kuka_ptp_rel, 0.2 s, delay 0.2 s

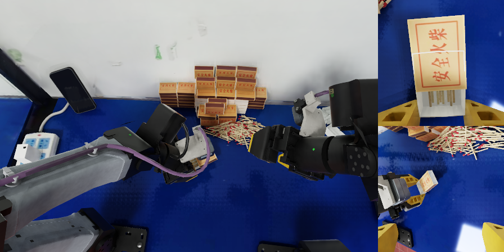R joints 8 57 52 -62 -28 22, 197 -123 171, 28 51 -81, -5 -84 -55, 71. L joints -32 77 33 -22 17 28, 202 47 27, 16 -45 -88, -90 -43 5, 33. Camera 18 -7 630, 44 10 -89, 11 -99 -6

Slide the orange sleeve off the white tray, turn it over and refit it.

R: PTP_REL {A1 8.02, A2 -0.19, A3 -10.31, A4 18.43, A5 0.52, A6 13.07}
R: GRIP(58.6)
L: PTP_REL {A1 7.69, A2 7.23, A3 5.94, A4 -9.96, A5 5.14, A6 21.50}
L: GRIP(27.7)
